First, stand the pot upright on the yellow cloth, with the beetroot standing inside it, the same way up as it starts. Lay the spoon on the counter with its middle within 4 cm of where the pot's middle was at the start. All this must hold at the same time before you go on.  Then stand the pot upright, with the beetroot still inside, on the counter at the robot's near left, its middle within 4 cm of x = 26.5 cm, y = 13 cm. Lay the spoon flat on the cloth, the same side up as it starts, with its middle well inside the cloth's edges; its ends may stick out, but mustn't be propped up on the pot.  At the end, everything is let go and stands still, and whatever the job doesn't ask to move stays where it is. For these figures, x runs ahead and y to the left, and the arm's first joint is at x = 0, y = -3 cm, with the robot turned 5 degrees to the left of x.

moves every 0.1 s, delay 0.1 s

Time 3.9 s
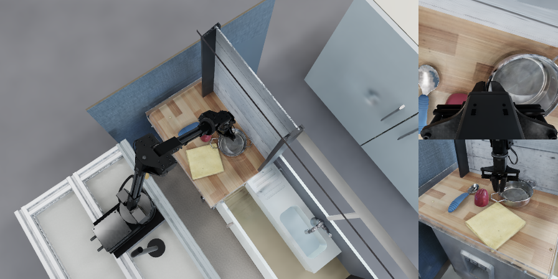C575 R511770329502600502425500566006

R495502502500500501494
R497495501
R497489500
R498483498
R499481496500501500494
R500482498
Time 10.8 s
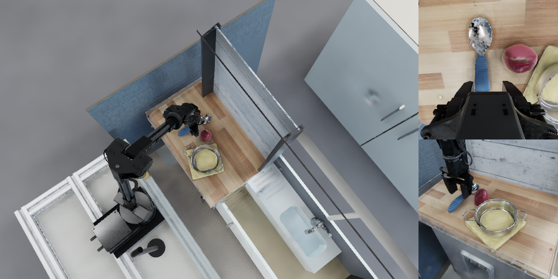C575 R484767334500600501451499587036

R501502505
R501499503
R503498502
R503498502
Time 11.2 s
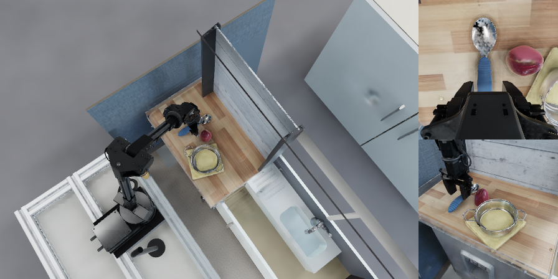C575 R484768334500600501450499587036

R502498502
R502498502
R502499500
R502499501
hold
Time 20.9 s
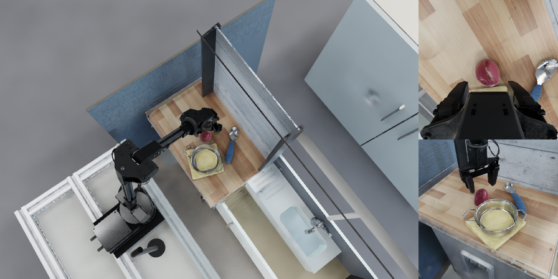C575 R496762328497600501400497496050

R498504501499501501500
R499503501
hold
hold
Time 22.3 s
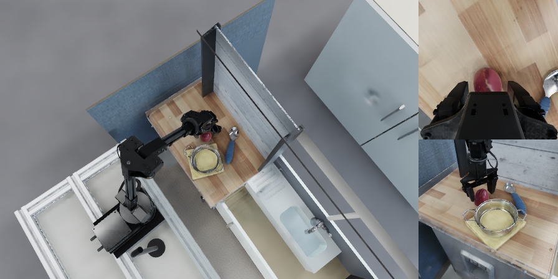C575 R496770329498600502400498495050

R500506499
R500504499
R500502499500500500460
R500500499500500500460
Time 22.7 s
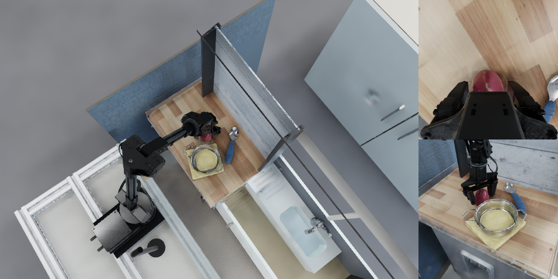C575 R496772329498600502400498496045

R500500499500500500462
R500500499500499500462
R500500499499499500462
R501493500500500499490
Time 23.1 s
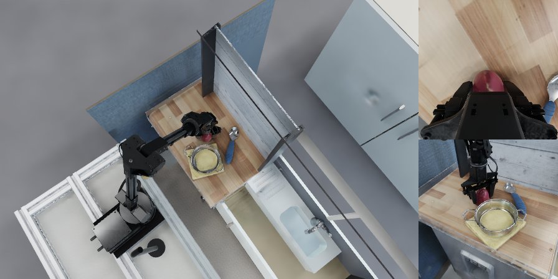C575 R496772329498600502400498496039

R503485502
R504481502
R504480500
R505481501
R505484501
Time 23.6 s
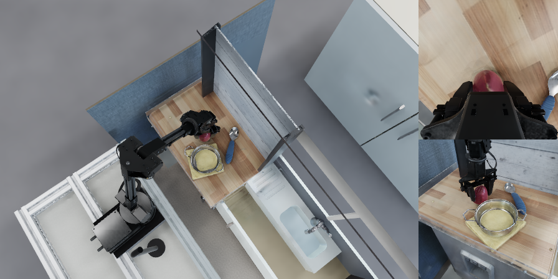C575 R495768328496600501400496495039

R505490500
R504494500
R504496499
R505496499
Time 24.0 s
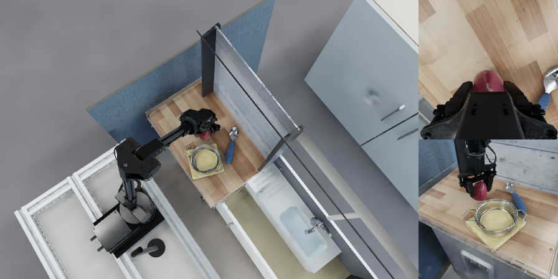C575 R495766329496600501400496495039

R504496499
R504496500
R504497499
R503498499
R502499500
hold
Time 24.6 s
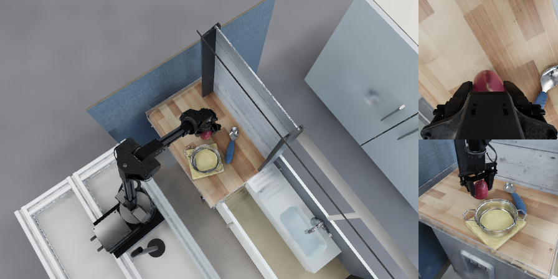C575 R496765329497600501400497494039

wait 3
R500493499
R500486498
R499481488500499500490
R498481477499499501490
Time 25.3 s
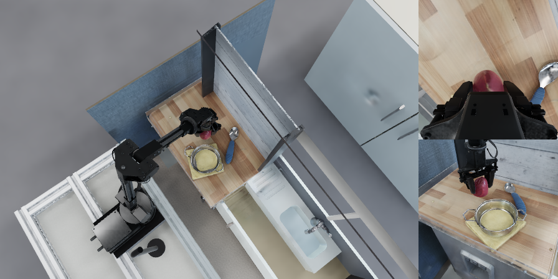C575 R496762328497600501400497494039

R499489471500500500490
R500497468501501500490
R500504469
R500507471
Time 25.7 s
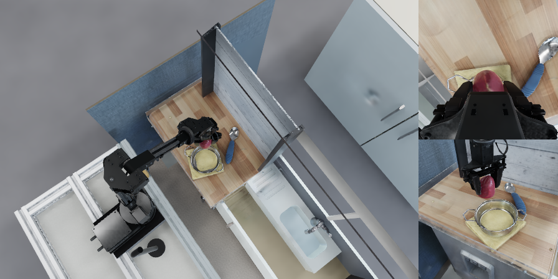C575 R496757317497600501400497493039

R498512476
R498515479
R498510488
R498511493
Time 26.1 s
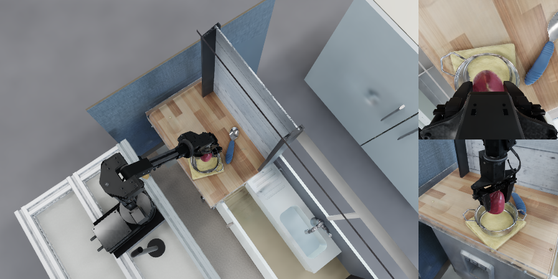C575 R496761308497600500400497493039

R497514496
R496516495500501502490
R496511497
R496510499
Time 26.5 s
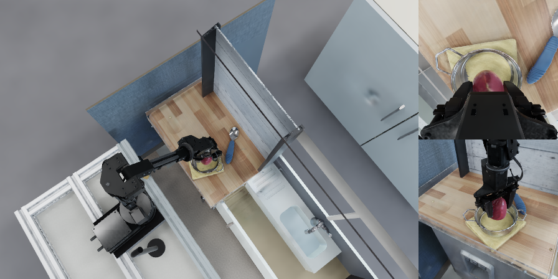C575 R496764307499600501400499493039

R497511500
R496512501500500502490
R496510501
R495510501
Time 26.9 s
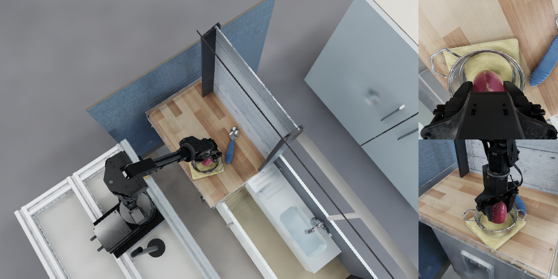C575 R496766306498600501400498494039

R496510501
R496509501
R495506501
R495504501
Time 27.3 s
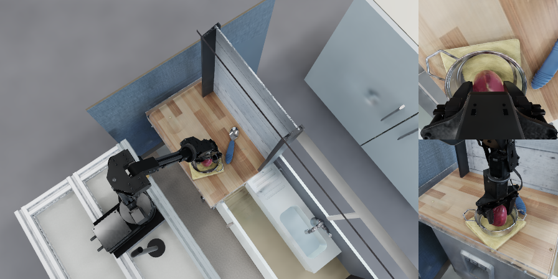C575 R496768306498600501400498494039

R496504500500500501514
R496504500500500502510
R496503501500500502508
R498502501
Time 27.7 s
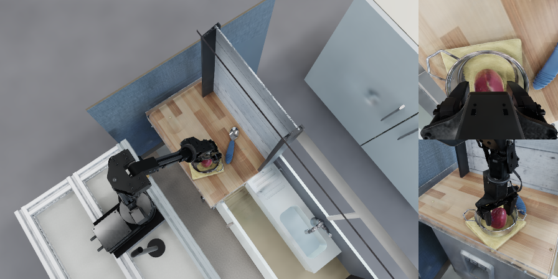C575 R496769306497600501400497494048

R498501501
R498501500
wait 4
R502490500501499499500
R505480501
R507475501500496498500
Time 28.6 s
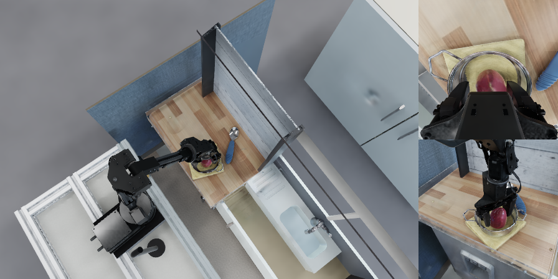C575 R495769306495600500400495494048

R510471501501493497500
R514477502501488498476
R518483502500485498476
R519491502499486498487
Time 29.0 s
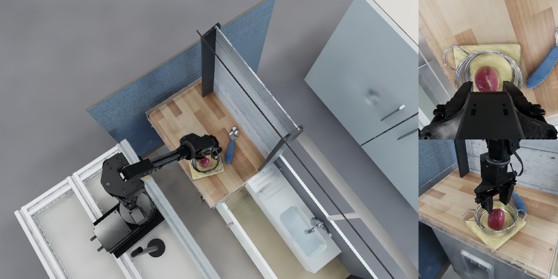C575 R496760308495600501402495479032

R517497503499487498500
R513500501499491499500
R509502500500494499500
R509503500500495498500
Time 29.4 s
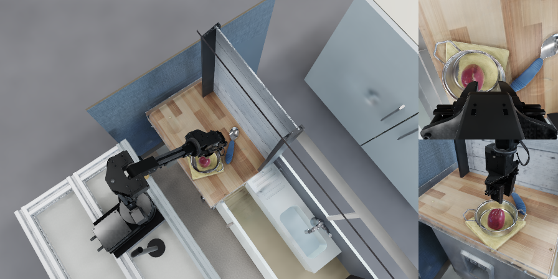C575 R500759310496600501407496463025

R509503502501496498500
R509503501501496498500
R506503501
R505504500
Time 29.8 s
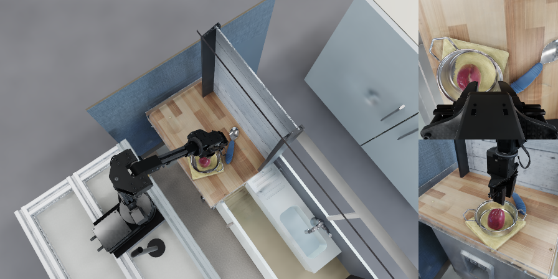C575 R501761310496600501410496457025

R504503500
R503501499
R503499499
R503499499
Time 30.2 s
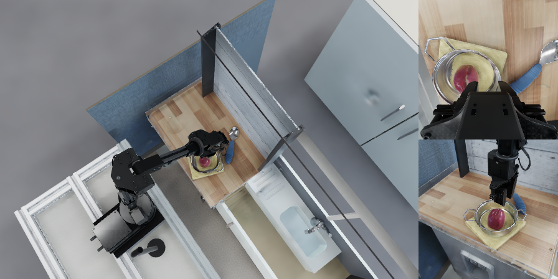C575 R502762311496600501410497457025

R503499500
R504499499
R503499499
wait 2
R503504501
R505509501
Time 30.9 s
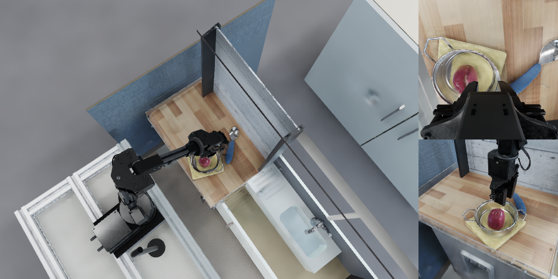C575 R502762311497600501410498457025

R506513502
R506513501500500499500
R504512502
R502510502
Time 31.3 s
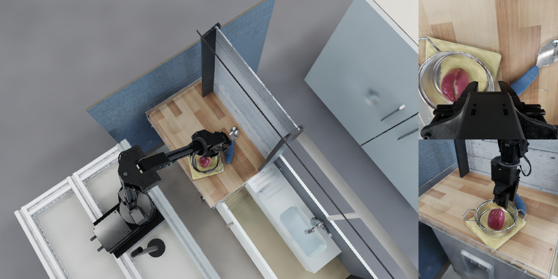C575 R505767312498600502410499457025

R500507501
R499505501
R499503502500499501475
R499501501500499501475
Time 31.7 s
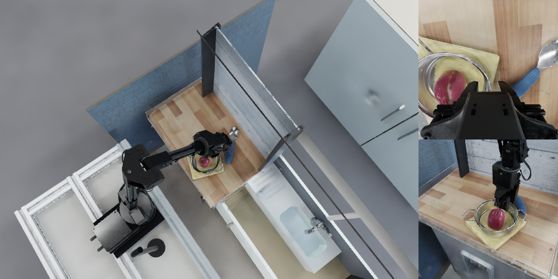C575 R505769312498600501410499457018

R499500501500500501489
R499501500500500500494
R499501500500500500494
R499500501500499500494
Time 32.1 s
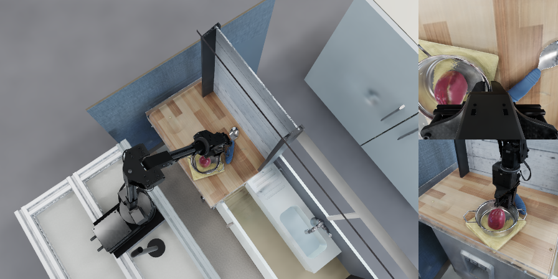C575 R505769312498600502410499457007

R499495499
R499489498499500500494
R498483497
R498481497500501500494
R500482498
R501485498
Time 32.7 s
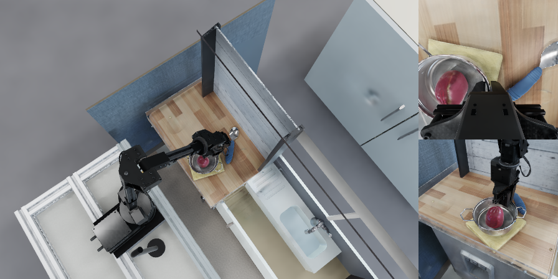C575 R504766311496600501410497457007

R501490498
R502494499
R502496499
R501496498
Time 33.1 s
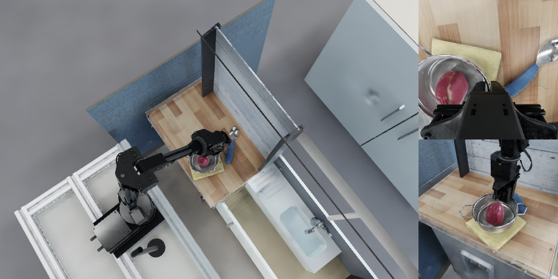C575 R504764311496600502410497457007

R502496499
R501497498
R501497499
R501498499
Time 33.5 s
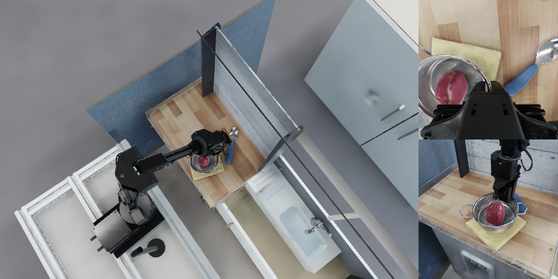C575 R504763311496600501410497457007

hold
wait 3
R495501506500503500494
R490501510500505501494
R482503520500509501494
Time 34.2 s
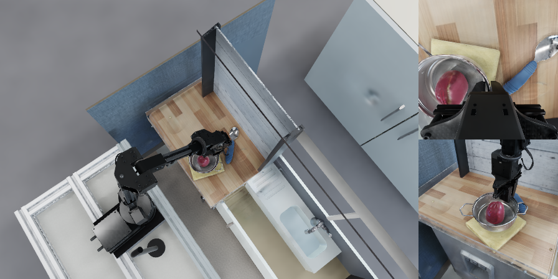C575 R504763311497600501408498461007

R475505528501514500494
R473506533501514500494
R475506533500513501494
R476505530500514501494
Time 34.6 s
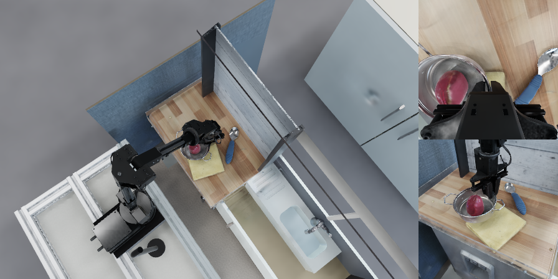C575 R497763321497600502401498484007

R477504527500515501494
R477505524500514501494
R480505522500513500494
R486504515500507500494
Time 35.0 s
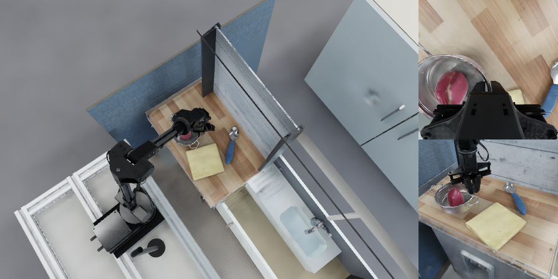C575 R490764330498600503400498509007

R489505512500504500494
R489506512500506500494
R489506512500504501494
R493508510
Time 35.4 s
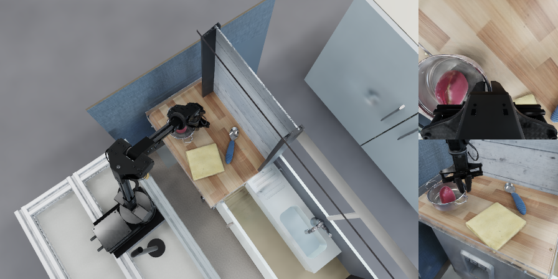C575 R487765334498600502402498520007

R496509508
R496509506
R495508506501500500494
R496508506
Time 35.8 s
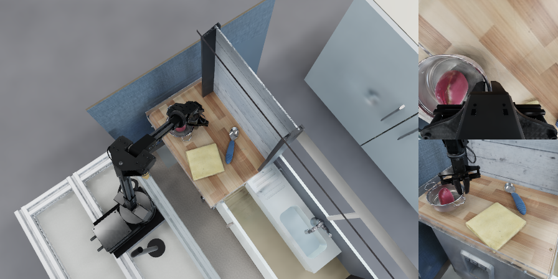C575 R486767336499600502402498520007

R497510505
R497508504
R496504504
R495503503
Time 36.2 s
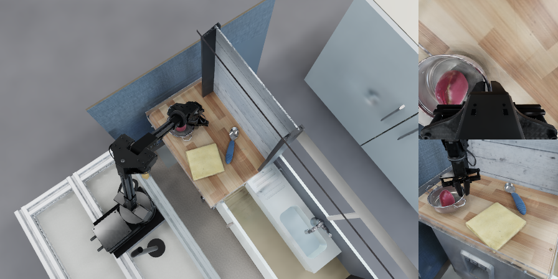C575 R486769336499600502402498520007

R496503504501500501517
R496503504500500501517
R498502502500500501513
R498502501
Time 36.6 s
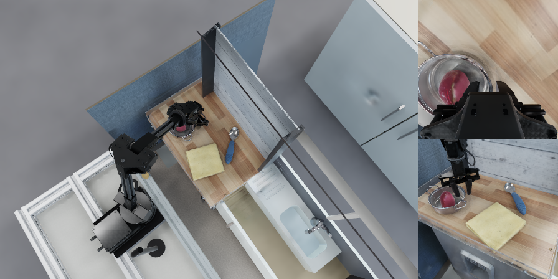C575 R486769337499600503402499520022

R499501500
hold
hold
hold
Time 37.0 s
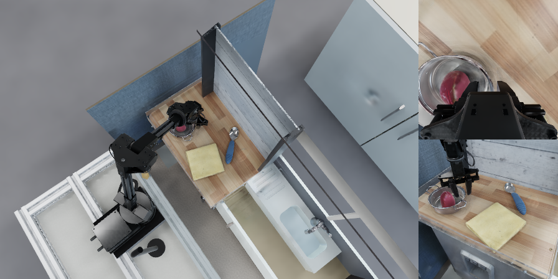C575 R486770337499600503402498520023

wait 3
R503492497
R507483496500499499500
R518482489
R527483484
R534492477499503499500
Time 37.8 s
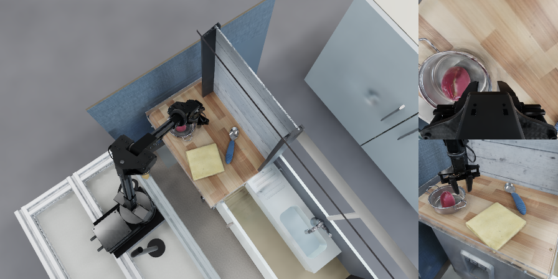C575 R488766336497600502402497518023

R535498476498503500500
R533501477499503500500
R532500477499504499500
R529502478499503499514
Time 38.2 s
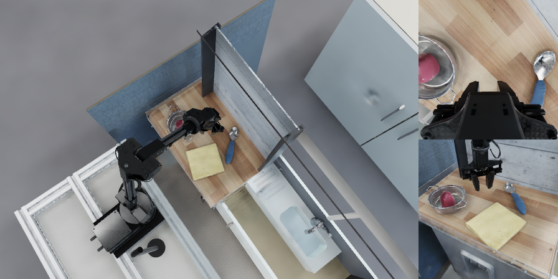C575 R499764329498600503402497520023

R527502480499502499514
R524502480498502500508
R522502482
R514502486498502500500
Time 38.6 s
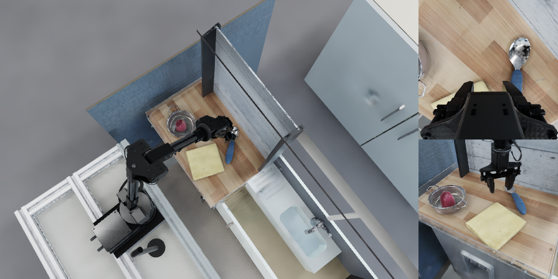C575 R508765323498600504403497523037

R513502487
R512502488
R512502488
R511502489499501499500
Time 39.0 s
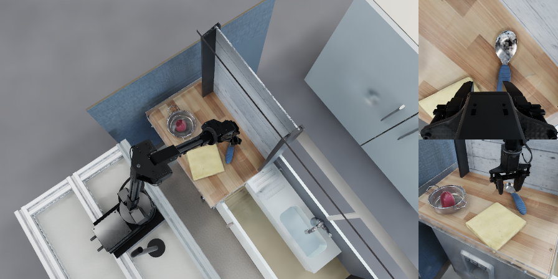C575 R512765320498600503403497524037

R510502491
R510502491
R509502492
R508503493
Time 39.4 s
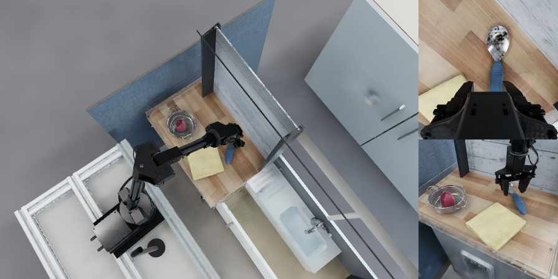C575 R515766318498600503403497525037

R508504494500500498500
R505504495
R504502495
R503501495
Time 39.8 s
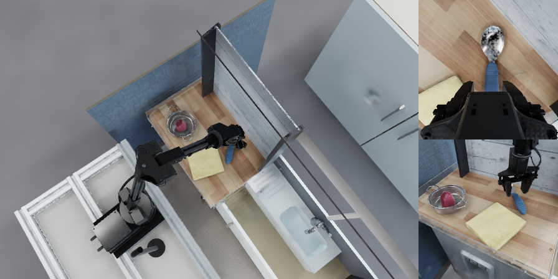C575 R516767318499600504403498524037

R502501494
R502501494
R503500495
R503499496
R501500498
hold
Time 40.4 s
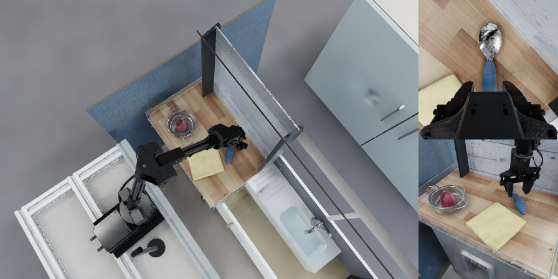C575 R517767317499600504403499525037

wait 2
R498508500499501501500
R496515499498501501500
R497517500
R496517501
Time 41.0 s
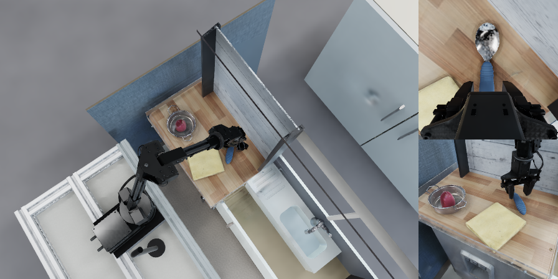C575 R518770317500600503403500524037

R498512502
R498508502
R497505502500500502463
R498502502500500501463
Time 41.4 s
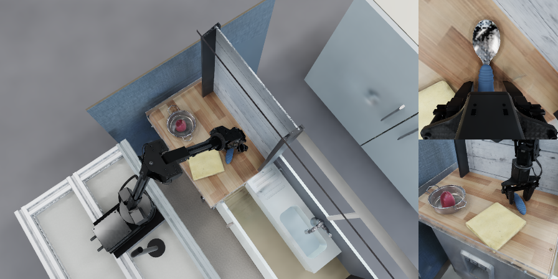C575 R518774316500600502403499525030

R498501502500501501478
R497502502500501501480
R497502502500500501480
R498501502500500501480
R499494502
R499488502
R501483500501501499490
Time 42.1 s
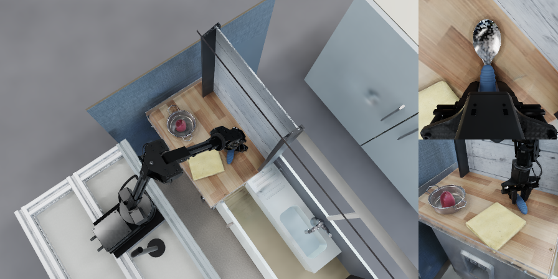C575 R518774316499600502403498525021

R502480501
R502480501
R502484501
R502490500
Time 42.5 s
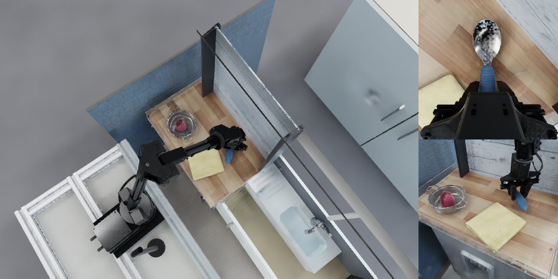C575 R517769316497600501403497525021

R503494501
R502496500
R501496500
R502496500
R502496501
R501497501
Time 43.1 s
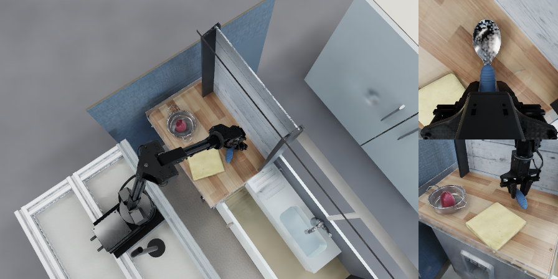C575 R517768316498600502403497525021

R501498500
R500499499
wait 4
R494501497
R488502494
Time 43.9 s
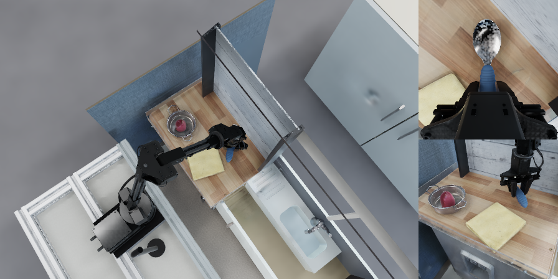C575 R517767317499600502403498525021

R481500490501499501490
R475500486
R473499485
R473499486
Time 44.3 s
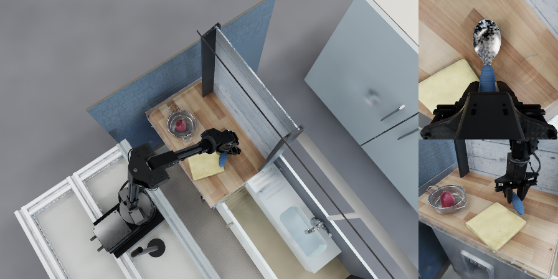C575 R510767312498600502403498526021

R475500487
R477501488
R478502490
R479502491
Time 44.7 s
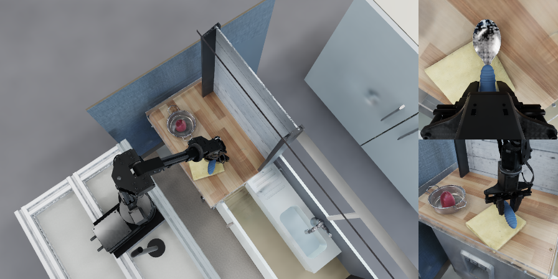C575 R501766306498600502403498526021

R487502496
R489503497
R488506496
R489505497
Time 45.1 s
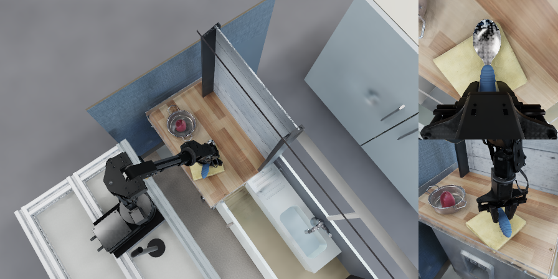C575 R496767303499600502403498526021

R494506500
R497508501500499501490
R496510501
R496511500
